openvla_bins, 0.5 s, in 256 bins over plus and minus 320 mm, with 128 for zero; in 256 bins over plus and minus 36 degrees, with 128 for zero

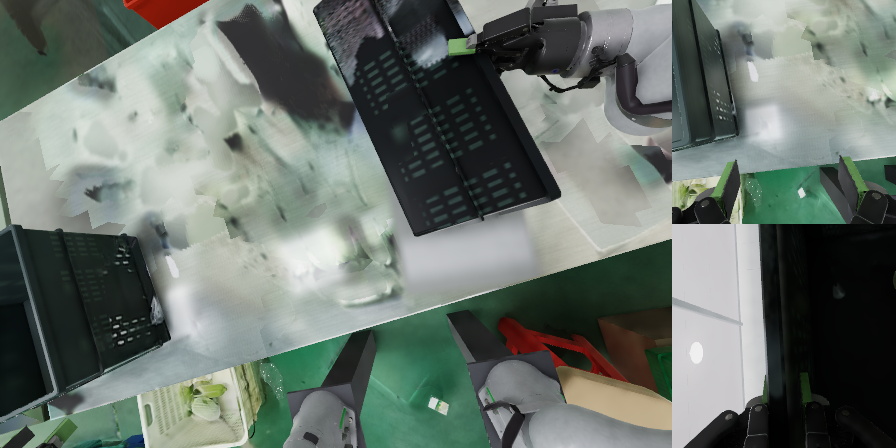R 194 -280 478, -98 -6 18, 18 11 98, 24. L -476 336 487, 7 -38 92, 95 -27 -18, 87. Camera 857, -22 -7 -97

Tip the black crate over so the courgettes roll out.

113 134 131 132 153 118 1 128 128 128 128 128 128 254
